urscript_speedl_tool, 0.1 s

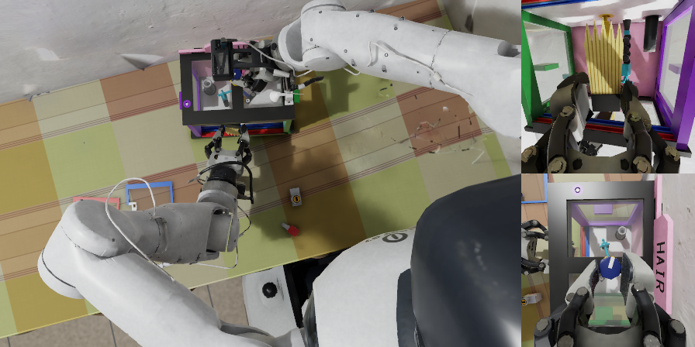R -56 955 281, -65 76 -4, -6 0 100, 26. L -70 1066 188, 14 43 89, -99 -1 16, 34. Camera 1185, -1 100 8, 100 1 0

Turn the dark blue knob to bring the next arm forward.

speedl(in_tool([0.000, -0.001, 0.000, -0.39, 0.02, 0.55]), a=5) # right
rq_move(255) # right
speedl(in_tool([-0.031, -0.001, 0.047, 0.00, -0.21, 0.00]), a=5) # left
rq_move(255) # left
